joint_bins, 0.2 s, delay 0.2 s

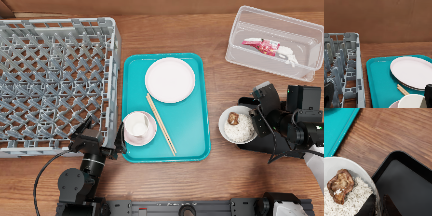R joints -4 65 42 -40 -15 -26, 277 -225 122, 49 21 -85, 43 -90 2, 6. L joints -5 1 1 -5 7 -2, 240 207 174, 97 -22 -8, -22 -98 5, 88. Camera 65 39 788, 33 2 -94, -2 -100 -2

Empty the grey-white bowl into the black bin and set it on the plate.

121 129 132 126 143 117 0 128 128 128 128 128 128 255
